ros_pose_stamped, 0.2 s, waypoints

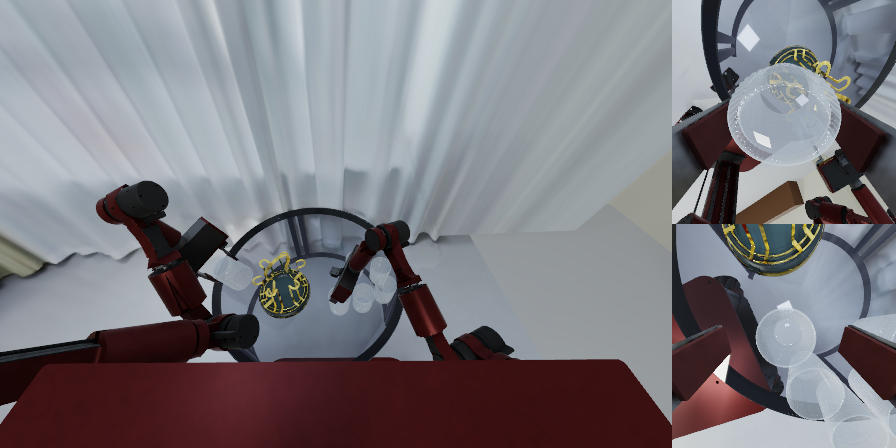R 453 -11 150, 5 30 -95, 92 -38 -7, 92. L 449 325 285, 12 -33 -94, 76 -57 30, 71. Base. Head 0 48. Camera 94 -2 858, 67 0 -74, -1 -100 -1
right_pose: {position: {x: 0.4531, y: -0.0108, z: 0.1504}, orientation: {x: -0.824, y: -0.546, z: -0.104, w: 0.111}}
right_gripper: {position: 0.0920}
left_pose: {position: {x: 0.4489, y: 0.3250, z: 0.2848}, orientation: {x: 0.887, y: 0.426, z: -0.021, w: 0.178}}
left_gripper: {position: 0.0714}
base: {forward: 0.0000, left: 0.0000, turn_left: 0.000}
head: {pan: 0.000, tilt: 0.837}

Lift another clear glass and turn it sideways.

right_pose: {position: {x: 0.4511, y: -0.0092, z: 0.1436}, orientation: {x: -0.814, y: -0.566, z: -0.106, w: 0.078}}
left_pose: {position: {x: 0.4490, y: 0.3228, z: 0.2741}, orientation: {x: 0.886, y: 0.428, z: -0.024, w: 0.176}}
left_gripper: {position: 0.0553}
base: {forward: -0.0003, left: 0.0004, turn_left: -0.001}
head: {pan: 0.000, tilt: 0.834}
